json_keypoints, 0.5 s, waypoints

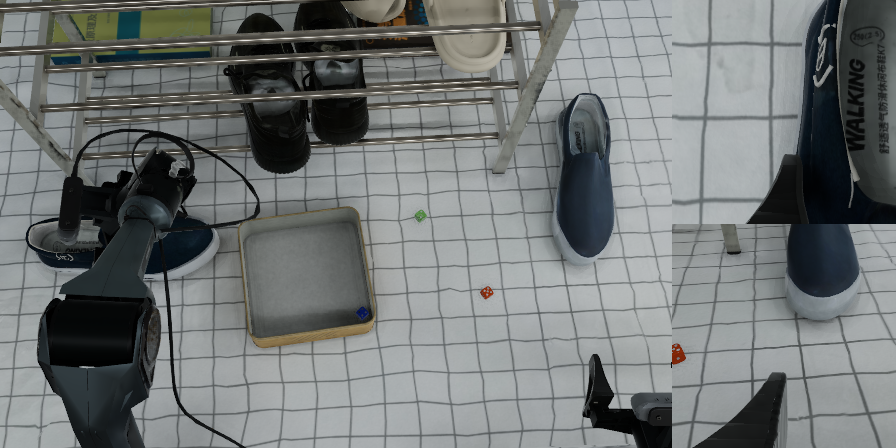R 168 -303 115, 92 0 -40, -1 -100 -1, 100. L 364 403 56, -3 56 -83, 100 3 -2, 71. Camera 12 74 1013, 36 0 -93, -1 -100 0
{"right": {"points": [58.2, -301.9, 163.5, 168.7, -242.6, 116.2, 167.4, -362.4, 114.5]}, "left": {"points": [368.2, 335.5, 154.6, 409.5, 404.3, 54.5, 318.6, 401.8, 56.6]}}

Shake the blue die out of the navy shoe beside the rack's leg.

{"left": {"points": [372.4, 334.0, 152.6, 410.0, 399.4, 52.5, 337.7, 399.5, 51.5]}}
